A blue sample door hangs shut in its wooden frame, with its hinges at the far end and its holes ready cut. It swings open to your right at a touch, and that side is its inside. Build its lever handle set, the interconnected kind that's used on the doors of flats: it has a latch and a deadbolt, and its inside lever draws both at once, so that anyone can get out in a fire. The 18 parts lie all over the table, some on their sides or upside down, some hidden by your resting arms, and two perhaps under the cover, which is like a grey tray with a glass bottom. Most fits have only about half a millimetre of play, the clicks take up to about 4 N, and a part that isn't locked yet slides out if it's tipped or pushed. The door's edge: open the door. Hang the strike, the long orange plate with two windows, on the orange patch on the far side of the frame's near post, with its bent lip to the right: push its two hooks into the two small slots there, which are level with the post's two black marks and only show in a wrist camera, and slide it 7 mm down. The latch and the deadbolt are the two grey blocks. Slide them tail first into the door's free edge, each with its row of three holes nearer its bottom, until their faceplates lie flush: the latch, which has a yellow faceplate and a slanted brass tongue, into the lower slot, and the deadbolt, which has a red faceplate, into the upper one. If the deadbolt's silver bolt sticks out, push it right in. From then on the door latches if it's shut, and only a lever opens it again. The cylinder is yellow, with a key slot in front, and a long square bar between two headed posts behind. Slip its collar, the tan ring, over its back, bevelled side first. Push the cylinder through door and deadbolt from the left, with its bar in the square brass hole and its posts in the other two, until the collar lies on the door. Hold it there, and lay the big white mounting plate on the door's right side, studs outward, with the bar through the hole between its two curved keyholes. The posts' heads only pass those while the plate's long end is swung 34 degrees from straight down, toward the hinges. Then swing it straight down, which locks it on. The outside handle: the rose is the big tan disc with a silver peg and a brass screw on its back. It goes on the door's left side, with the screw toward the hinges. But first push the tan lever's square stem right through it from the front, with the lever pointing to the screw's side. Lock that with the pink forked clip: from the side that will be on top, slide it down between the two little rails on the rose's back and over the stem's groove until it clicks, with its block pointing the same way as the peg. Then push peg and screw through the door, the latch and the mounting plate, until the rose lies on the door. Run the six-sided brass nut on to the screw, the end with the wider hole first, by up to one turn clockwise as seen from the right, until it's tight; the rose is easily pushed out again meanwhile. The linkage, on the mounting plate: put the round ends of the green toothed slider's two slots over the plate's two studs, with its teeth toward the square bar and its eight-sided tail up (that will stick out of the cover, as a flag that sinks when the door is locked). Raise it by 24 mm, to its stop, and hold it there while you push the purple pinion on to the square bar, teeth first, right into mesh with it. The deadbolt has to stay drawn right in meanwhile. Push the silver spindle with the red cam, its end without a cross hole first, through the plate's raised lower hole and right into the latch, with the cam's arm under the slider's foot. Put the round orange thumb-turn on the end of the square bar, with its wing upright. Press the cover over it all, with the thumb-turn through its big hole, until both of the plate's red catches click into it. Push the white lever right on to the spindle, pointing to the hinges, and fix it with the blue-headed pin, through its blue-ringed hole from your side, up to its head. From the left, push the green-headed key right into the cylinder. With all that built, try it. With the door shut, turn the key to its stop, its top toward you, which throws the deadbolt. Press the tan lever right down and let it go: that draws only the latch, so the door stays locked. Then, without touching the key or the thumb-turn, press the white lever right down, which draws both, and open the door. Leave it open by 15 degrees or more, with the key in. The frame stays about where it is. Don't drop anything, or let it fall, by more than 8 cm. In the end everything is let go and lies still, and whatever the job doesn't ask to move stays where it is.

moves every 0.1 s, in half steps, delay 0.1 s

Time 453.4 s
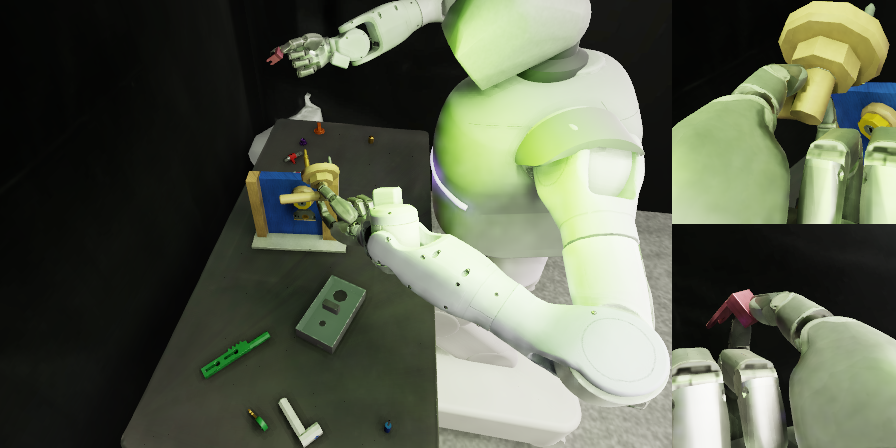C546 R463601500446477419570435472008e583582548 L491630400449467580502592540018e584618306

L504506526
L503504519
L502504517
L501504519
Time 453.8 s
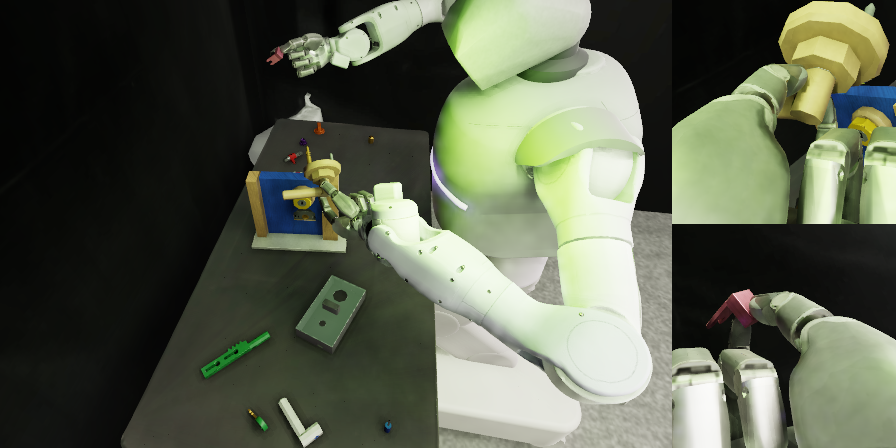C546 R463601500446477419570435472008e583582548 L491632405449467580502592540018e582622308

L503504519
L502504517
L502504517
L500504515
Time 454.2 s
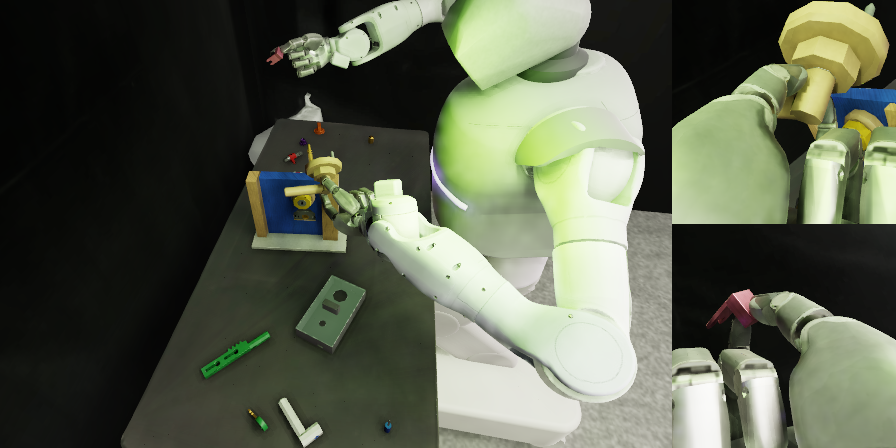C546 R463601500446477419570435472008e583582548 L492633408449467580503592540018e581625310

L501502513
L501502511
L501502511
L500500506
